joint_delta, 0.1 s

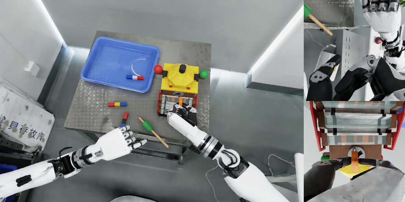R joints -58 -52 69 -106 114 5 -10, 517 -87 140, 96 19 -23, -19 98 0, 10, tips -5 122 207, -5 149 201, -15 117 145, -33 120 143, -51 125 142. L joints -28 50 -51 -126 -57 5 21, 349 16 162, 11 -84 -53, 5 -53 84, 42, tips 86 94 178, 88 165 183, 74 120 126, 90 120 117, 107 125 111. Camera 220 -48 799, 40 9 -91, 21 -98 0

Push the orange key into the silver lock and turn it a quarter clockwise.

R500502499501500500501490t500500500 L500500500500500500500505t500501500i500500500
